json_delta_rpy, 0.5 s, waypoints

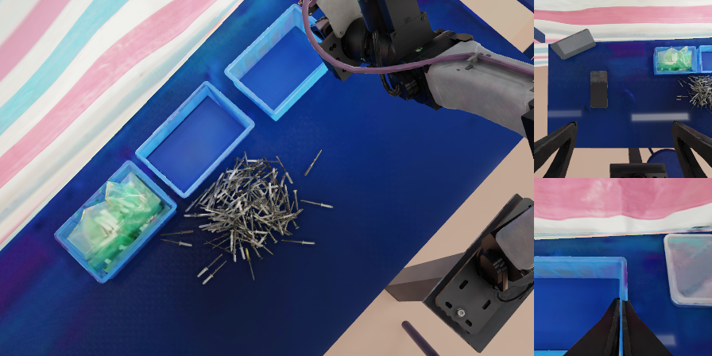R 405 -305 77, 70 1 -71, -1 -100 -2, 2. L 273 274 318, 48 0 -88, -2 -100 -1, 90. Camera 196 29 959, 13 -14 -98, -73 -68 0

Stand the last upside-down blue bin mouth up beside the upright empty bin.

{"right": {"position": {"x": 18.2, "y": -0.5, "z": -3.2}, "rotation": {"roll": -1.3, "pitch": -3.9, "yaw": 0.4}, "grip": 0.00}}
